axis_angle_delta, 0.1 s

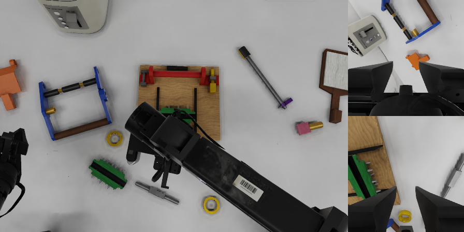R 241 10 82, 5 3 -100, -98 18 -5, 32. L 243 333 170, 76 11 -64, -62 42 -66, 46. Camera 160 5 759, 24 0 -97, 2 -100 0

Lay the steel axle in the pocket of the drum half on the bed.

right position: -3.4 1.3 -0.6; rotation: 0.48 -0.08 -0.87 5.3; gripper: 3.1
left position: 0.0 0.0 0.0; rotation: -0.44 -0.34 0.83 0.1; gripper: 4.6
